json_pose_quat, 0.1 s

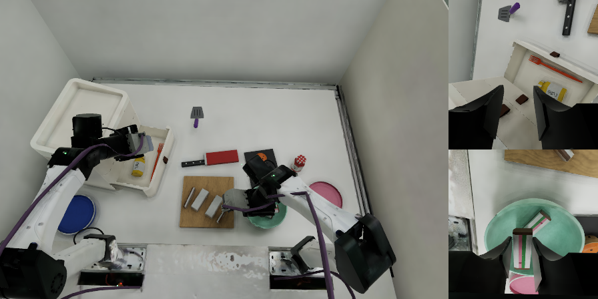R 154 -173 87, -9 23 -97, 99 16 -6, 26. L 327 231 221, 57 -55 -61, -81 -25 -53, 42. Camera -89 -42 963, 47 0 -88, 3 -100 2
{"right": {"position": [0.154, -0.173, 0.087], "rotation": [0.111, -0.645, -0.754, -0.056], "gripper": 0.026}, "left": {"position": [0.327, 0.231, 0.221], "rotation": [0.007, 0.656, -0.613, 0.441], "gripper": 0.042}}

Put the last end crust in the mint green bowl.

{"right": {"position": [0.170, -0.168, 0.084], "rotation": [0.098, -0.631, -0.765, -0.085], "gripper": 0.024}, "left": {"position": [0.327, 0.231, 0.220], "rotation": [0.007, 0.656, -0.613, 0.440]}}
